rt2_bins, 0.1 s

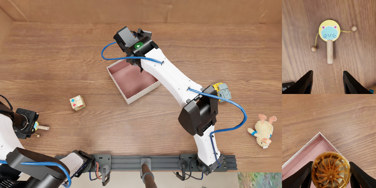R 452 17 149, 52 -14 -84, -21 -98 3, 51. L 149 470 104, 2 16 -99, 98 -19 -1, 42. Camera 63 35 791, 31 -2 -95, 0 -100 2

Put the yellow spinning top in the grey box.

0 128 129 126 128 128 128 162 128 128 128 128 128 128 140
